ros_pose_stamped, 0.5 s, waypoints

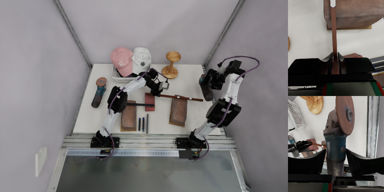R 354 -413 221, 51 22 -83, -21 -90 -37, 71. L 355 -93 87, -16 -71 -69, -98 21 1, 14. Camera -178 15 964, 51 2 -86, 1 -100 -1
right_pose: {position: {x: 0.3545, y: -0.4127, z: 0.2207}, orientation: {x: -0.944, y: 0.153, z: -0.247, w: 0.157}}
right_gripper: {position: 0.0714}
left_pose: {position: {x: 0.3551, y: -0.0929, z: 0.0873}, orientation: {x: 0.579, y: -0.714, z: 0.244, w: 0.309}}
left_gripper: {position: 0.0139}

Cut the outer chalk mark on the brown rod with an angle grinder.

right_pose: {position: {x: 0.3038, y: -0.3533, z: 0.2307}, orientation: {x: -0.927, y: 0.194, z: -0.232, w: 0.220}}
right_gripper: {position: 0.0310}
left_pose: {position: {x: 0.3530, y: -0.0909, z: 0.0813}, orientation: {x: 0.586, y: -0.714, z: 0.239, w: 0.300}}
left_gripper: {position: 0.0000}
